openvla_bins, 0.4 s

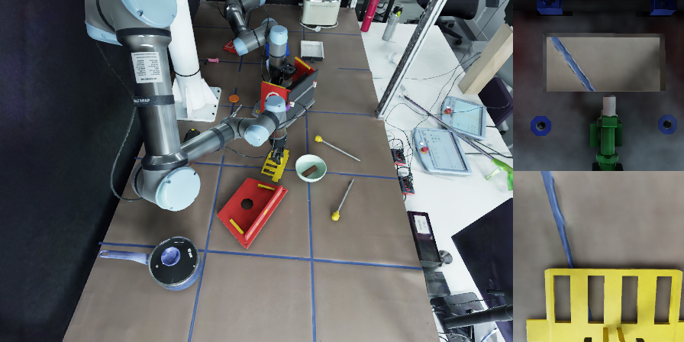R 104 -55 1225, 12 60 79, 34 -77 54, 41. L 93 -409 1423, -1 59 81, -66 60 -45, 15. Camera 1024, 1 -57 -82

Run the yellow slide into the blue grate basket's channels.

129 133 135 128 128 128 120 128 131 132 128 128 128 0
